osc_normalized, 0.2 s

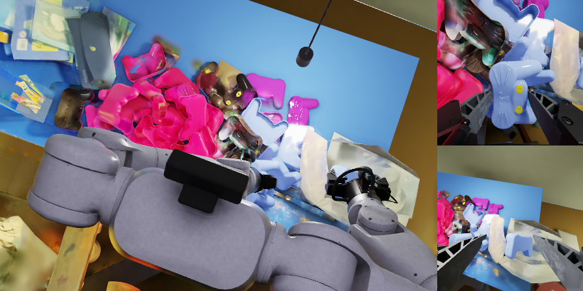R 252 -284 240, 55 18 -81, 27 -96 -4, 82. L 170 -83 86, 19 -22 -96, 20 -95 25, 57. Camera -10 -45 1699, 15 5 -99, 35 -94 0

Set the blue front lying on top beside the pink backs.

[0.000, 0.000, 0.000, 0.000, 0.000, 0.000, -0.98, 0.000, -0.001, 0.070, 0.000, 0.000, 0.000, 0.60]
